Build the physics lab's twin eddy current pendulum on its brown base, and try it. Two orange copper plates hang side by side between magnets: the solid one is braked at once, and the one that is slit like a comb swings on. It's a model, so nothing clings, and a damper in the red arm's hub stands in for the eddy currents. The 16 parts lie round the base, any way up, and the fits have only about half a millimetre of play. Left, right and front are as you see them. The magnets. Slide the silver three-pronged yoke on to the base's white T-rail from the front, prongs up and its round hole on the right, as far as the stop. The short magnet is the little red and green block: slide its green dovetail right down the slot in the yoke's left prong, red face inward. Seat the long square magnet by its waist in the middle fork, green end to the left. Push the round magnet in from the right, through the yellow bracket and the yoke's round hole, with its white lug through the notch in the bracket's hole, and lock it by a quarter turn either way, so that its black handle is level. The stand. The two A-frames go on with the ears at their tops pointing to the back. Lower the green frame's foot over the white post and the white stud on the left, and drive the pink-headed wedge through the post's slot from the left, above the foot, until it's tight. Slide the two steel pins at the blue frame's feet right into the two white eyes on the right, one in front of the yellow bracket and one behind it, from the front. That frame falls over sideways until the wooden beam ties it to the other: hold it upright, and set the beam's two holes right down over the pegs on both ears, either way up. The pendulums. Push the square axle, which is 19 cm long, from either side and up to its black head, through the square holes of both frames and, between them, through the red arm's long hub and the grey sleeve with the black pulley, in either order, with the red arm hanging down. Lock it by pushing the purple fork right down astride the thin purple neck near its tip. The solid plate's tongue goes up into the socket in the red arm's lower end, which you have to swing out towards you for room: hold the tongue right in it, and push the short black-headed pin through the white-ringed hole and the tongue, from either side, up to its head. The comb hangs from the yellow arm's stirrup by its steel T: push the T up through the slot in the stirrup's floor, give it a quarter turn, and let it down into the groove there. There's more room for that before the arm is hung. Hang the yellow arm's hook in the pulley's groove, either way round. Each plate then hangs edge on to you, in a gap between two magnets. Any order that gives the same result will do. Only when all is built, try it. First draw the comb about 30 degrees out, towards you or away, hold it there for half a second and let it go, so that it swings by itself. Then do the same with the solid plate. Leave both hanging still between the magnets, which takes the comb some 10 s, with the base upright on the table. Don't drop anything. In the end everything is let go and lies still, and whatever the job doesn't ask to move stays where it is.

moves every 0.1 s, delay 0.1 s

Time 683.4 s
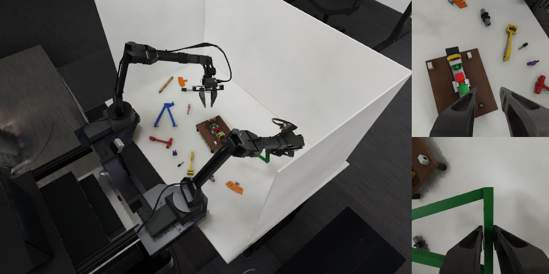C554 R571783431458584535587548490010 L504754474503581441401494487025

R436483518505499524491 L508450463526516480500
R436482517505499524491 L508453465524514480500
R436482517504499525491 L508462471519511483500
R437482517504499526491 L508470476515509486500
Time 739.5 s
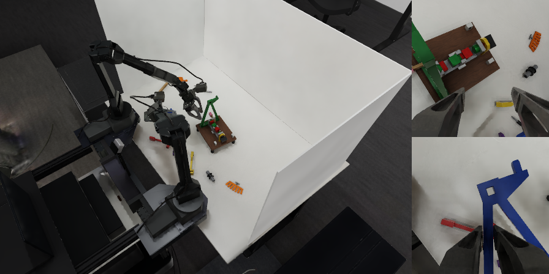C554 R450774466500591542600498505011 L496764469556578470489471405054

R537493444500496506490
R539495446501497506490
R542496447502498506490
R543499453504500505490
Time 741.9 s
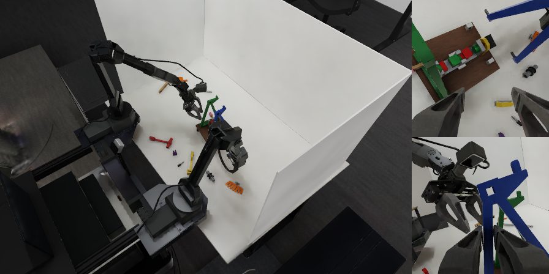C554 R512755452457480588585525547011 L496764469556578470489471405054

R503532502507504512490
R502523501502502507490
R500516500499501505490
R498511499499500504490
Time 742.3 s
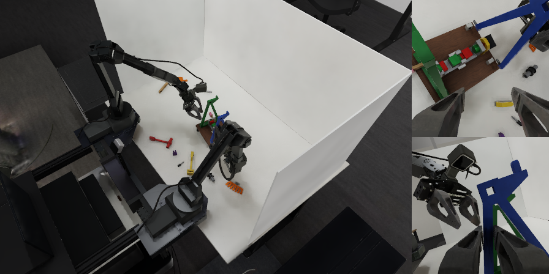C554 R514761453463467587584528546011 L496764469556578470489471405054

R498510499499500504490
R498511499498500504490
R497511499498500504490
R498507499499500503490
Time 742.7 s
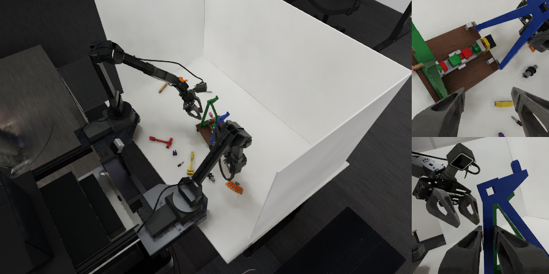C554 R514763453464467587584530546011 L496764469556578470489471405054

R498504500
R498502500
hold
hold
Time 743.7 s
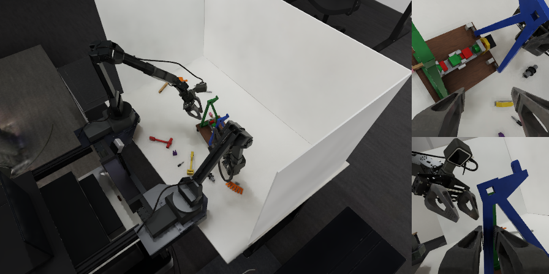C554 R513766453465467588583532545011 L496764469556578470489471405054

R501507502500501500490
R501507502
R500504502
hold
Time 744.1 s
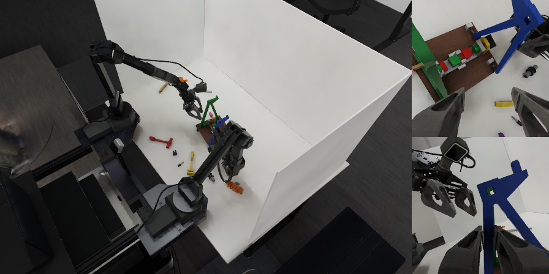C554 R513768453466467588583533544011 L496764469556578470489471405054

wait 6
R502500500
R503500500
R503500500
R503500500
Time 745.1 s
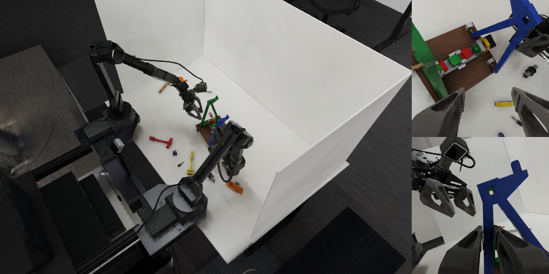C554 R513768454466466588584532545011 L496764469556578470489471405054

R502501499
R502501499
hold
R502500499
hold
R502500500
R502500500
R503500500
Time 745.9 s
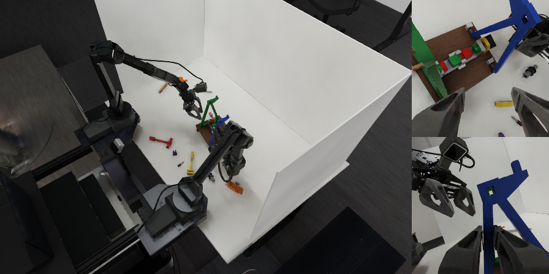C554 R513768454466466588583532545011 L496764469556578470489471405054

R503500501
R503500501
R503500501
R502500501
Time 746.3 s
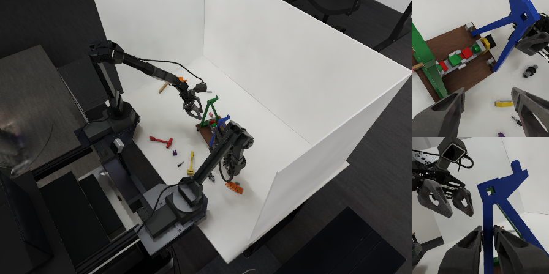C554 R514768454466466588584532544011 L496764469556578470489471405054

R502500502
R502500501
hold
hold
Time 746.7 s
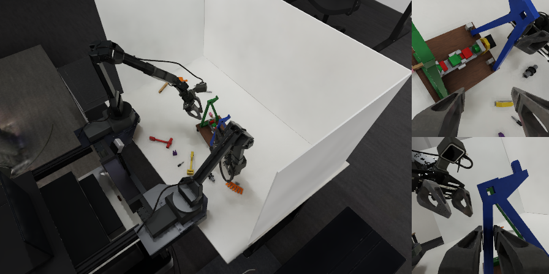C554 R515768454466466588583532545011 L496764469556578470489471405054

hold
R503500502
R505500503
R507500504
R509500505
R509499504
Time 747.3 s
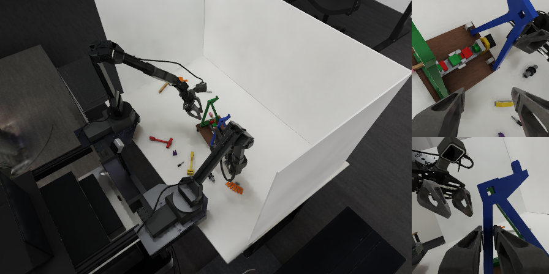C554 R515768455464466587583532546011 L496764469556578470489471405054

R508499502
R507500502500503500490
R507500501500503500490
R506500501500503500490
R507500501500503500490
R506500501500503500490
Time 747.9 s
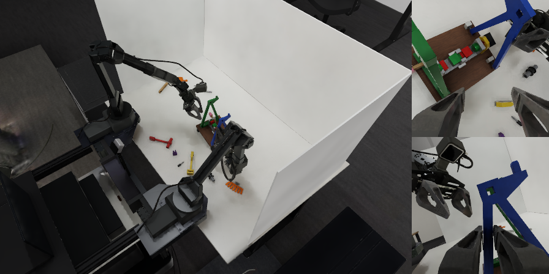C554 R516768455464466587582533546011 L496764469556578470489471405054

R505500501
R503500500
hold
R497500499
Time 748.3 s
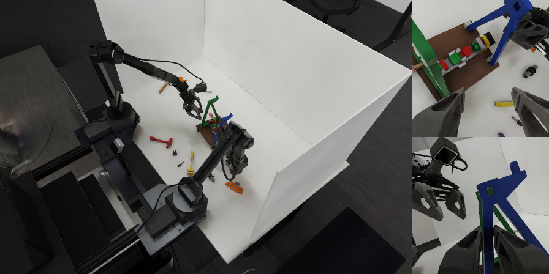C554 R518768456467467588584533543011 L496764469556578470489471405054

R497500499
R497500499
R497500499
R498500499
R498500500
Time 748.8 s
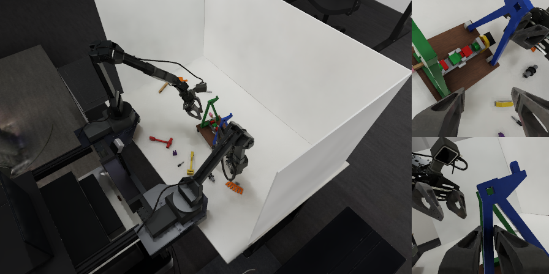C554 R518768456467467588584533544011 L496764469556578470489471405054

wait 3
R501499500501499501490
R504499500502499502490
R504499500
R504499500
R502499500
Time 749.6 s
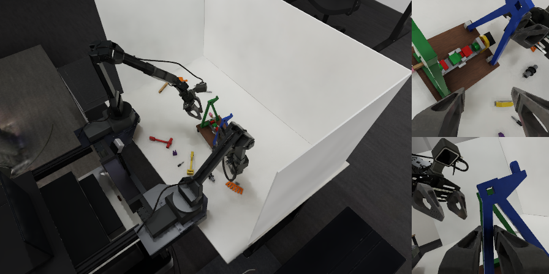C554 R518768456466465588583533545011 L496764469556578470489471405054

hold
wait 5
R500500501
R501499502
hold
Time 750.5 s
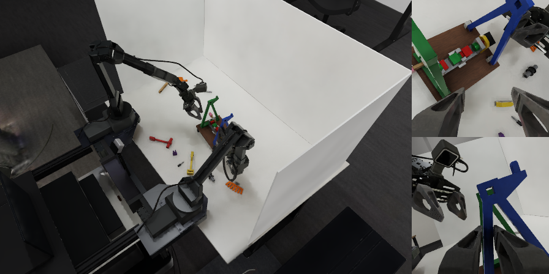C554 R519768456466465587583533545011 L496764469556578470489471405054

hold
hold
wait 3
L495500508498492502473
L491500516495486503473
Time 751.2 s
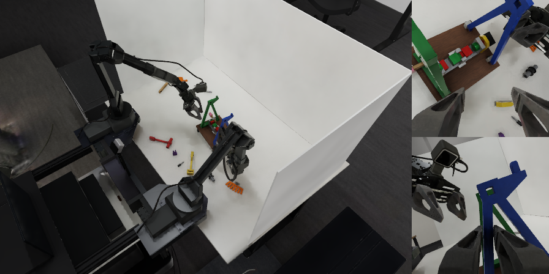C554 R519768456466465587583533545011 L496764469555578470491470405049

L485499527492477504484
L482499536489471505500
L481501540487467506500
L481502540487466506500
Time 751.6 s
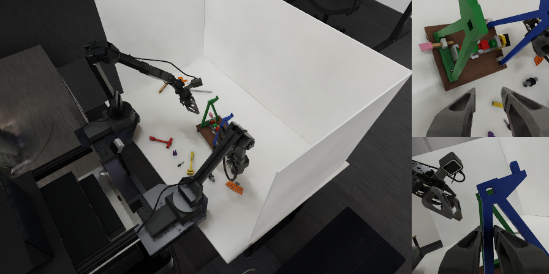C554 R519768456466465587583534545011 L491764477558578477520459411028

L481503538486466506500
L481503537486466506500
L482504537486466506500
L482505536486467505500
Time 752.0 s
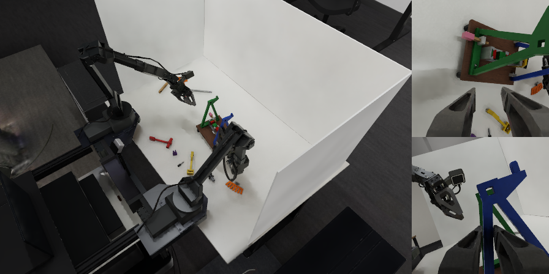C554 R519768456466465587583534545011 L484766490559580487558447438028

L482506536486467505500
L482507535486466505500
L482507534486466504500
L482508533486467504500
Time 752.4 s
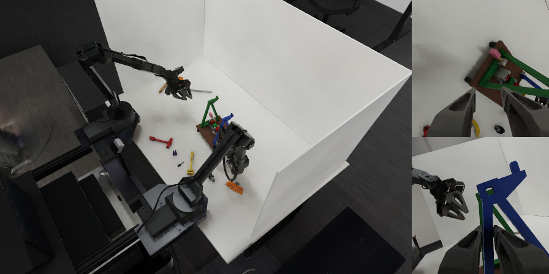C554 R519768456467465587583534545011 L479768501557582497580444479028

L482509533486466504500
L482510533486466504500
L481512532486466504500
L480513532486466504500
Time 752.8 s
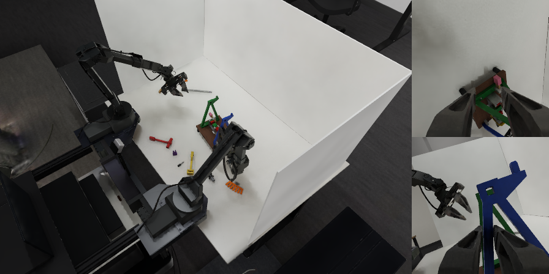C554 R519768456467465587583534545011 L473770512554584505581447525028

L480514532487466503500
L480514532487466503500
L480514532487465502500
L479514532488465502500
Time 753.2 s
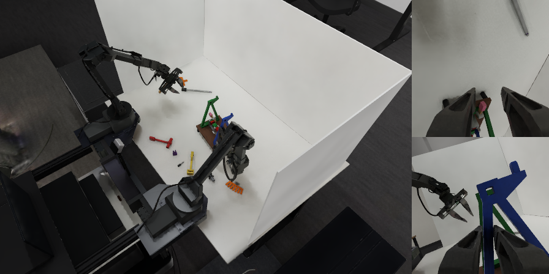C554 R519768456467465587583534545011 L466774522547587512562458566028

L480513534489465501500
L480513534489465501500
L480513535489465501500
L479514535489465501500
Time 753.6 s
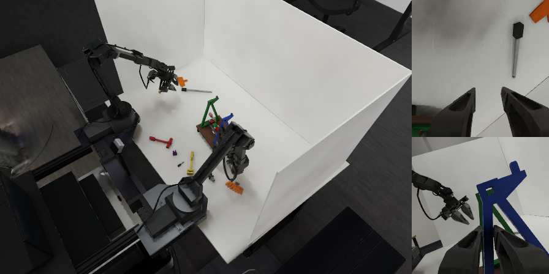C554 R519768456467465587583534545011 L460779532539590518526471592028

L478515535490465500500
L477516535490464500500
L477517536491464500500
L477518537491464500500
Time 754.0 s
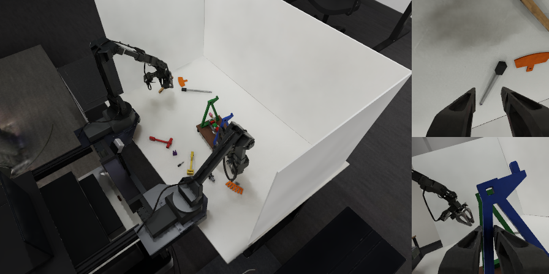C554 R519768456467465587583534545011 L452785543531593521482484597028

L477520538492464500500
L476521539492464499500
L476523539493464499500
L475524541493465499500
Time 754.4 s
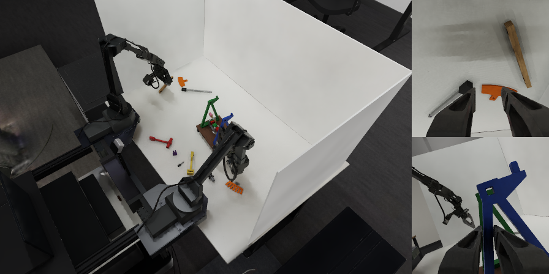C554 R519768456467465587583534545011 L445792556521595522440495580028

L479521536495471499500
L482519531496476499500
L489510519498486499500
L494504509499494500500
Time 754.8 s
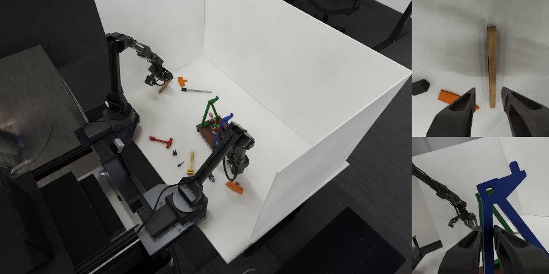C554 R519768456467465587583534545011 L439800566515596522417500555028

L497500504
L498499503
L498499502
L498498502
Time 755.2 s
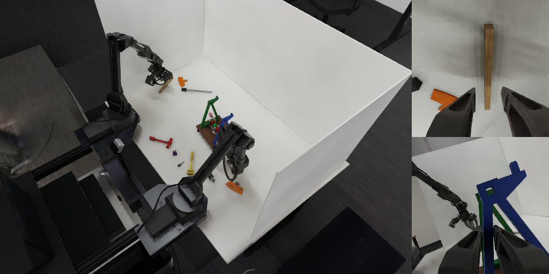C554 R519768456467465587583534545011 L438800568514596522415500553028

L498499502
L498499502
hold
hold
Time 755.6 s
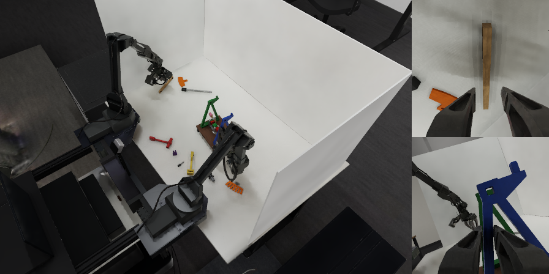C554 R519768456467465587583534545011 L438800568514596522415500552028

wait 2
L501507502
L502514503
L502518503500499500500
L502516503
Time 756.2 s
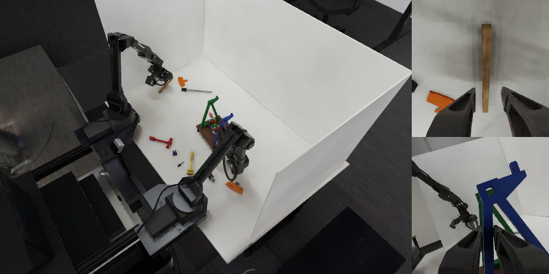C554 R519768456467465587583534545011 L438803569514596522414500552028

L502512502
L502511502
L502510501
L503510501
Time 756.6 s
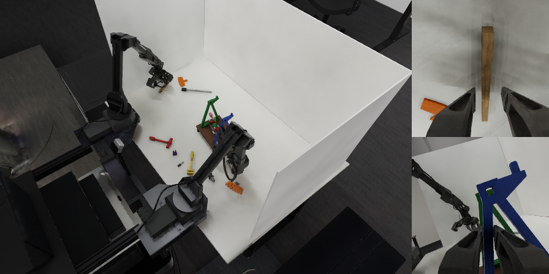C554 R519768456467465587583534545011 L438807570514596523414500551028

L503509501
L503508501
L502506500
L502503499
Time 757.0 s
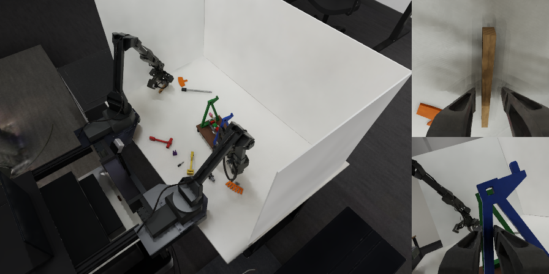C554 R519768456467465587583534545011 L438810571514596523414500551028

L502502499
L502501499
L502501499
L501501498
L501501498
hold
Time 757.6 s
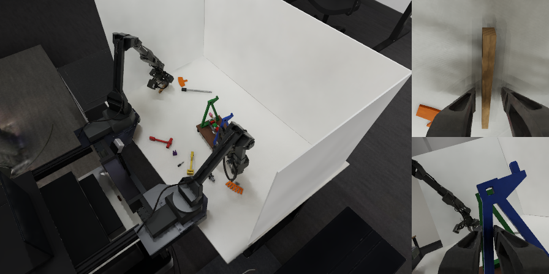C554 R519768456467465587583534545011 L438810571514596523414500551028

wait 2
L501501498
L502501497
L503500498500500500472
L502500498500500500472
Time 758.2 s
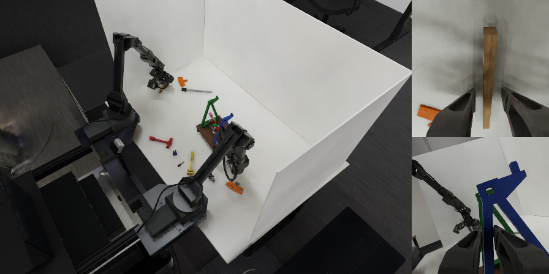C554 R519768456467465587583534545011 L439810571514596523414500551022

L500500499500499500485
L499500499500499500492
L499500499500499500492
L500500499500500500492
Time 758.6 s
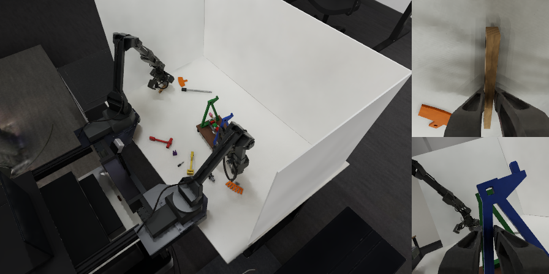C554 R519768456467465587583534545011 L439810570514596523414500551009

L500494498
L500488498
L500475500
L500465501
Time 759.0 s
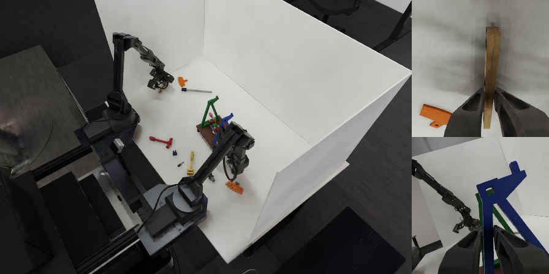C554 R519768456467465587583534545011 L439809570514597522414500551009

L500473501
L500485502
L500493502
L501495502
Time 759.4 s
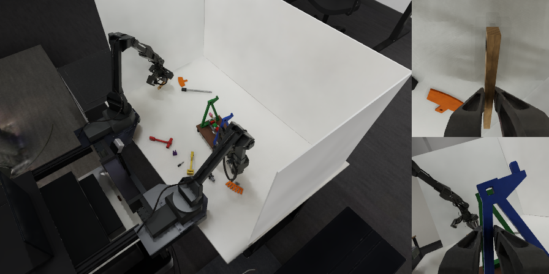C554 R519768456467465587583534545011 L439802570514597522414500552009

L501494503
L501494502
L501496502
L500498502
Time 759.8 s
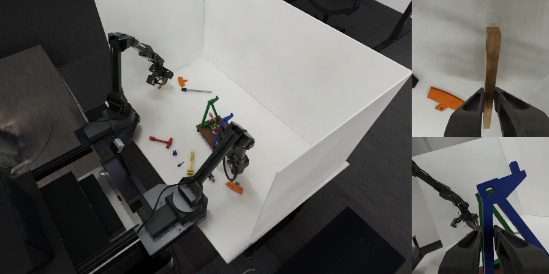C554 R519768456467465587583534545011 L439801570514596523414500551009

hold
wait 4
L506491492501504500492
L511481484503509499492
L518471472505516498492
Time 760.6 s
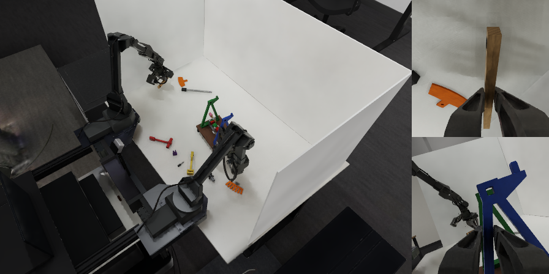C554 R519768456467465587583534545011 L440799569515596524415500553009

L522466463506520498492
L527464459508523497492
L529464457510525497492
L532466456512527496492
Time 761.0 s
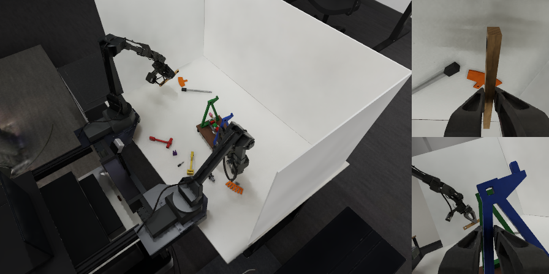C554 R519768456467465587583534545011 L449785558525593528431496572009

L534467457514528495492
L536470457516529494492
L538472458517529494492
L539475457518529494492
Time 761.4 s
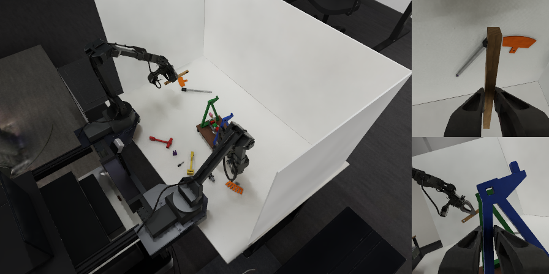C554 R519768456467465587583534545011 L462771544542584534460484590009

L539477457518529494492
L540479456520529493492
L539481456521528493492
L539483455522527493492
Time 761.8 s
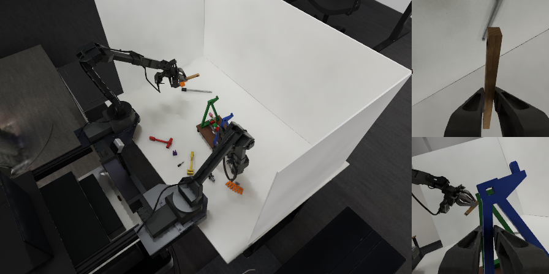C554 R519768456467465587583534545011 L477761529562571534492463592009

L538484454523526493492
L538483454525525493492
L538483454526524493492
L538484454527521492492
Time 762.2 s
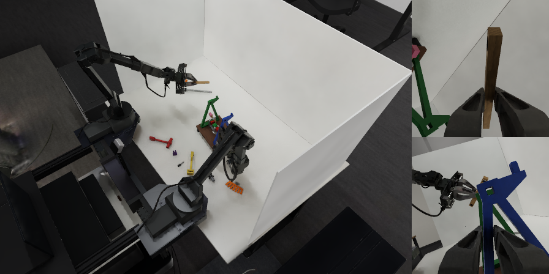C554 R519768456467465587583534545011 L491752513579554529515437576009

L539485454528518491492
L543483456530515489492
L545484455531513488492
L546489456532509487492
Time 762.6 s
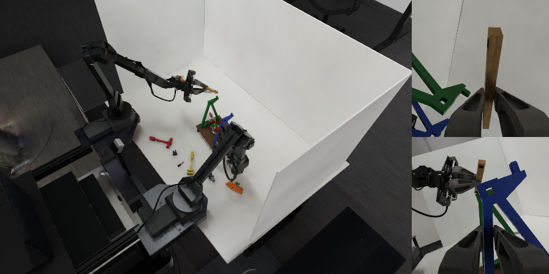C554 R519768456467465587583534545011 L505745497591534525520413545009

L546495454533507487492
L540505459529504488492
L533513463526501489492
L521517477518500493492
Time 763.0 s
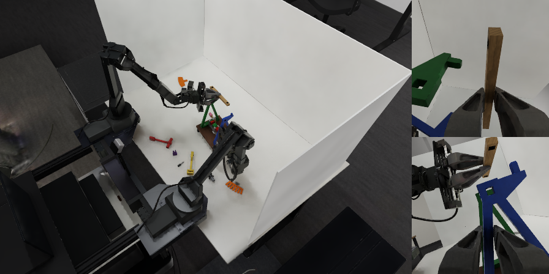C554 R519768456467465587583534545011 L520743482596510525508401510009

L511520487511500496492
L505514495505500499492
L503508499503500500492
L502505499
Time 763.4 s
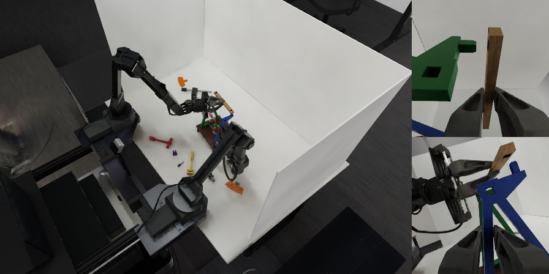C554 R519768456467465587583534545011 L524748477597503526503400499009

L502504499
L502504499
L502503499
L501502499
hold
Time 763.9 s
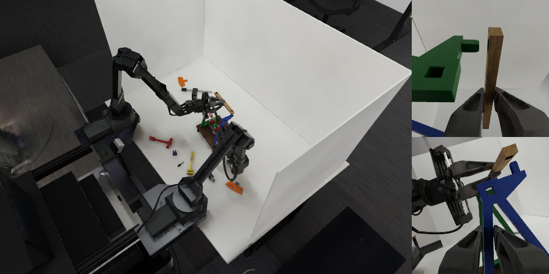C554 R519768456467465587583534545011 L524748477597502526503400498009

hold
hold
hold
hold
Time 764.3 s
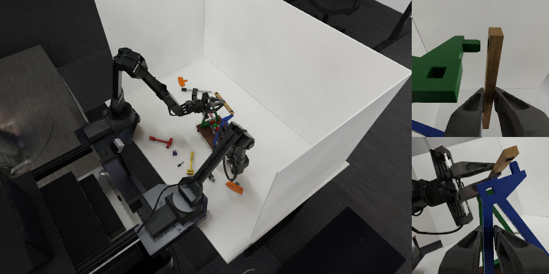C554 R519768456467465587583534545011 L524749477597502526503400497009

hold
L501502500499499499492
L502504500498499499492
L501504500
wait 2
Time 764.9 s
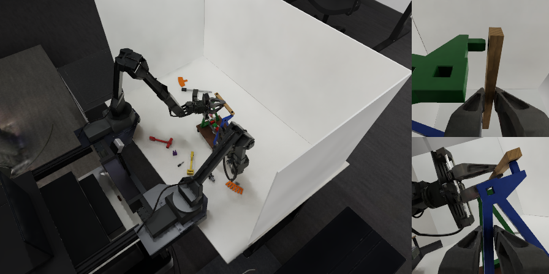C554 R519768456467465587583534545011 L525750477596502527503400498009

hold
hold
hold
hold
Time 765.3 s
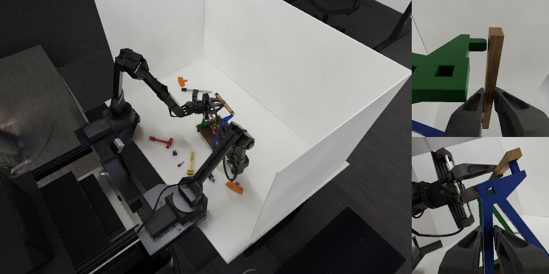C554 R519768456467465587583534545011 L524750477596502527502400498009

hold
L499501501499500500492
L499502501
L500503500
